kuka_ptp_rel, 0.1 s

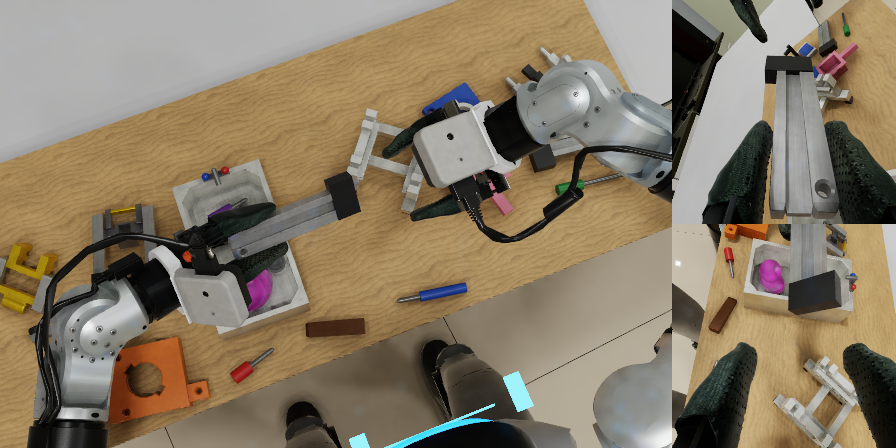R joints -62 -74 44 -11 51 27 62, 280 -74 217, 10 74 -66, 98 3 18, 53. L joints -48 73 -43 0 -35 -27 -50, 291 61 200, 21 -94 -28, -72 4 -69, 29. Camera 85 78 951, 24 -10 -97, -38 -92 0

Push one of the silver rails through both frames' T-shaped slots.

R: PTP_REL {A1 5.49, A2 -1.17, A3 -1.08, A4 0.46, A5 2.14, A6 -5.41, A7 -0.14}
R: GRIP(52.4)
L: PTP_REL {A1 0.79, A2 -0.23, A3 0.72, A4 -0.16, A5 3.22, A6 -3.18, A7 2.03}
L: GRIP(0.0)
